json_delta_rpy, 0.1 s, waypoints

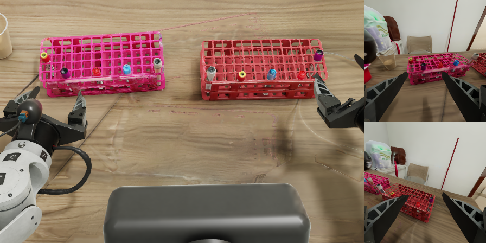R 449 -272 171, 92 30 -26, 34 -94 11, 82. L 445 229 102, 93 -11 -35, -11 -99 0, 82. Camera -8 18 852, 46 -2 -89, -2 -100 2

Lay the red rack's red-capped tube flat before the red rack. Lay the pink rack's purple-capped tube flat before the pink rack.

{"right": {"position": {"x": 3.2, "y": 22.9, "z": -30.6}, "rotation": {"roll": 1.7, "pitch": 0.8, "yaw": -1.1}}, "left": {"position": {"x": 0.1, "y": -0.6, "z": -0.4}, "rotation": {"roll": -0.1, "pitch": -0.1, "yaw": -0.5}}}
